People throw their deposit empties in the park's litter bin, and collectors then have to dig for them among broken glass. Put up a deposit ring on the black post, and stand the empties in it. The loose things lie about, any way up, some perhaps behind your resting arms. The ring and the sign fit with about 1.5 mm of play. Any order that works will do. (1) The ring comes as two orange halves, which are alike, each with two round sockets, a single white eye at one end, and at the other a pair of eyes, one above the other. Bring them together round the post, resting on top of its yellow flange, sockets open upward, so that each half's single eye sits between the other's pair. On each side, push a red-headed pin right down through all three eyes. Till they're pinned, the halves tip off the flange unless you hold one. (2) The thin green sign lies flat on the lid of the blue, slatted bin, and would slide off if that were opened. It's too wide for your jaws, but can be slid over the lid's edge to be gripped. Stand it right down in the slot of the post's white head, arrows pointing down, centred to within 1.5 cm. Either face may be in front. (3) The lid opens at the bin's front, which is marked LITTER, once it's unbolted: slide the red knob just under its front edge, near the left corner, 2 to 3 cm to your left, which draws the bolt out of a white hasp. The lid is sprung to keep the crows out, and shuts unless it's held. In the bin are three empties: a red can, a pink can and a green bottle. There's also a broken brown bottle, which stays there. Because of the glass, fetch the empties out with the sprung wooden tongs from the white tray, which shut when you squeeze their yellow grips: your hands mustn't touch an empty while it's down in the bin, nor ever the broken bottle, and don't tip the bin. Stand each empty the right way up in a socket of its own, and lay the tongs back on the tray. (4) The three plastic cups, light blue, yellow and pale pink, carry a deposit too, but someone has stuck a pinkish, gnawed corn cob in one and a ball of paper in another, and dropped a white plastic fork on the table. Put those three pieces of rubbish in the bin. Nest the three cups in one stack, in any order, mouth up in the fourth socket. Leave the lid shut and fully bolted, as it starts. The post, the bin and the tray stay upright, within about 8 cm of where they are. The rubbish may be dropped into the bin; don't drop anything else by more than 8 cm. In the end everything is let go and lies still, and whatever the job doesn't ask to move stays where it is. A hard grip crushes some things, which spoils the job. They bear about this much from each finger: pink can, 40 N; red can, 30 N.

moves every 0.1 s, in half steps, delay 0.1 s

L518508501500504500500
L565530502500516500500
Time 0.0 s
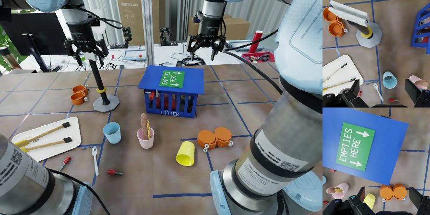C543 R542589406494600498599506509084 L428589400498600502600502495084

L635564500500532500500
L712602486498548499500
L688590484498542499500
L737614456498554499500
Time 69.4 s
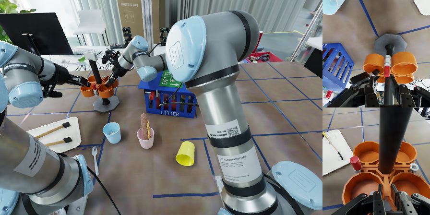C543 R423632431434575508511499599022 L411615403531577556407514533033

L461726332386478519500
L468678356408484517500
L464670322398488523500
L459650294394494530500
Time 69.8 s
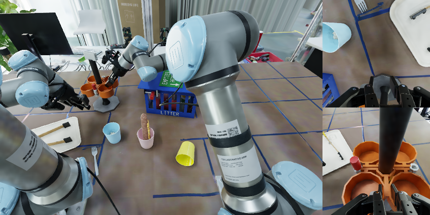C543 R423632431434575508511499599022 L407639388523595523403519518033

L450632266385500539500
L457594311407504531500
L451568312410510534500
L449540329417514534500
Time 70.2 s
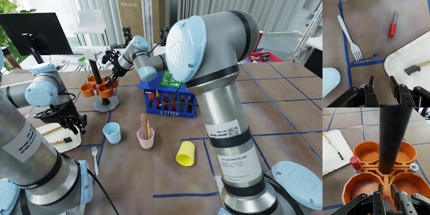C543 R423632431434575508511499599022 L402656363510598480401512509033

L449524345425516531500
L456512377440514526500
L468504418460512519500
L481502453476508510500
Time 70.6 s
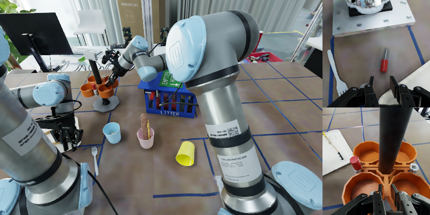C543 R423632431434575508511499599022 L397660345496587451401502512033

L490500476488504505500
L495502488495502502500
L498502495
hold
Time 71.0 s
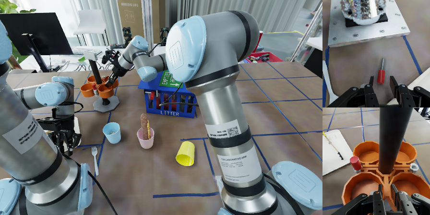C543 R423632431434575508511499599022 L395659340492583445401500515033

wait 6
L500504500
L500508500
L499512497
L499512497500502500500
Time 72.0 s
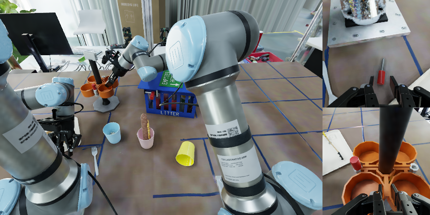C543 R423632431434575508511499599022 L395660340492583445401500515033

L499514497
L499512497
L498512499
L498510499
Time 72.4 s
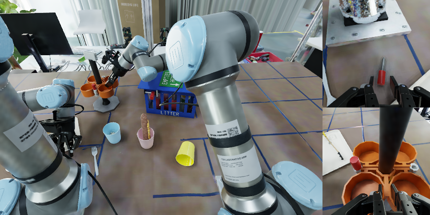C543 R423632431434575508511499599022 L395662340492583445401500515033

L500510500
L500508500
L500508500
L500508500
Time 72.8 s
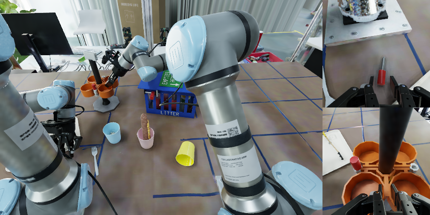C543 R423632431434575508511499599022 L395663340492583445401500515033

L501508498
L499508497
L499508497
L499508497
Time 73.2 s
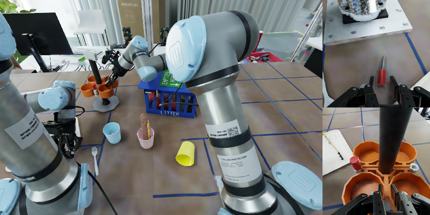C543 R423632431434575508511499599022 L395664339492583445401500515033

L498506499
L498506499
L500506500
L500506500
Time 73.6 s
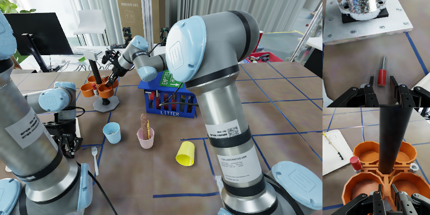C543 R423632431434575508511499599022 L395665339492583445401500516033

hold
L500502500500502500468
L500500500500502500468
L500500500500502500468
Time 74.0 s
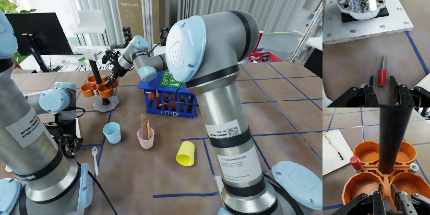C543 R423632431434575508511499599022 L395666339492583445401500516033

hold
L498500499499500502477
L498500499499500502485
L500500500500500500485
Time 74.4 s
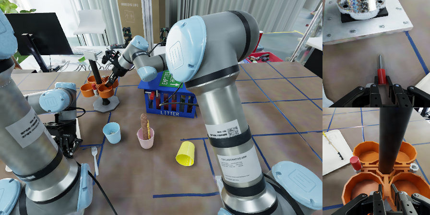C543 R423632431434575508511499599022 L395666339491583445401500516016

L500500500500498500485
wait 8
L498478508501502498490
L497456517499504497490
L486430549503514486490
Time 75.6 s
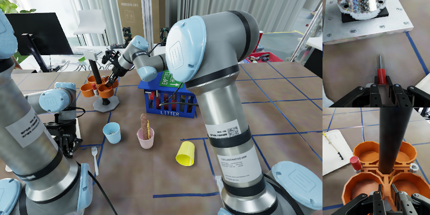C543 R423632431434575508511499599022 L395665339492583445401500516016

L476412580505522475490
L465402611507530463490
L457398630509534455490
L452396643509538450490
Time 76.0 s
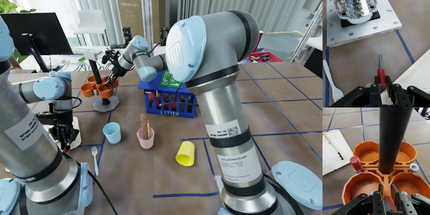C543 R423632431434575508511499599022 L392656348495584447403509523016

L464420610508530461490
L462420614508532461490
L461420615507532458490
L456412629508536454490
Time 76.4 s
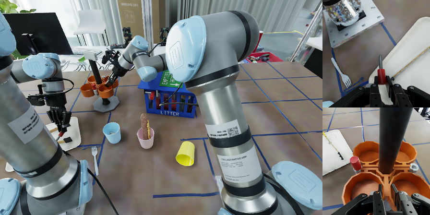C543 R423632431434575508511499599022 L387645363503586450410525537016

L451404640509538450490
L450400646510540449490
L463424612508530461490
L462422614509532459490
